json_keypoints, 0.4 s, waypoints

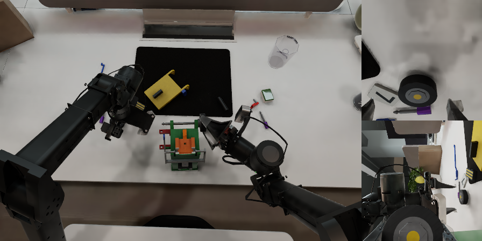R 362 -59 157, 58 82 -1, -2 -1 -100, 50. L 405 196 59, 9 18 -98, -95 32 -3, 66. Camera 143 -4 756, 35 1 -94, 4 -100 0
{"right": {"points": [292.3, -157.4, 158.8, 362.3, -59.3, 192.0, 361.2, -59.7, 122.3]}, "left": {"points": [393.8, 174.8, 176.8, 364.1, 209.8, 57.8, 445.9, 182.1, 60.6]}}

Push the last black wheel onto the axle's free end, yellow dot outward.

{"right": {"points": [292.3, -157.4, 158.8, 362.1, -59.6, 171.5, 361.7, -59.7, 142.7]}, "left": {"points": [396.6, 179.5, 170.7, 365.9, 223.4, 54.8, 448.3, 195.3, 55.1]}}
